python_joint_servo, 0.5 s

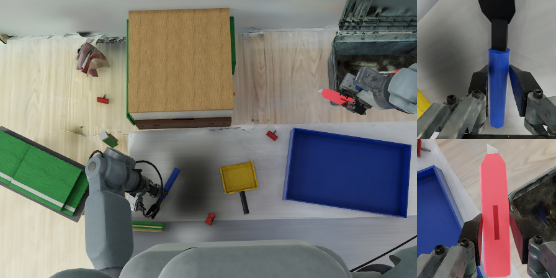R joints 36 31 -117 90 58 -19 -18, 437 -367 196, 19 15 -97, 87 -48 10, 29. L joints 77 -86 -39 -85 -125 -46 -80, 210 169 18, -13 -40 -91, 47 78 -41, 21. Camera 133 31 1330, 18 -1 -98, -3 -100 0
right.servo_j([0.626, 0.548, -2.048, 1.567, 1.009, -0.325, -0.315])
right.gripper.move(0.029)
left.servo_j([1.336, -1.496, -0.673, -1.487, -2.185, -0.807, -1.392])
left.gripper.move(0.021)

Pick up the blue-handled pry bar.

right.servo_j([0.620, 0.598, -2.036, 1.357, 1.012, -0.267, -0.452])
right.gripper.move(0.000)
left.servo_j([1.348, -1.507, -0.685, -1.523, -2.147, -0.813, -1.430])
left.gripper.move(0.000)
